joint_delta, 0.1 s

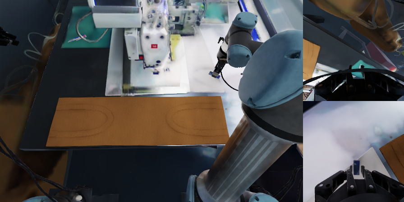R joints 74 -65 104 -130 -90 -74, 598 -340 35, 1 1 -100, -85 53 0, 34. L joints 115 -56 75 -115 -125 78, 671 599 188, 33 -47 -82, 82 58 0, 36. Camera 69 0 753, 46 -1 -89, -1 -100 1

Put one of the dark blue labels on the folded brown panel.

R499504503494500500499 L500500500500500500501
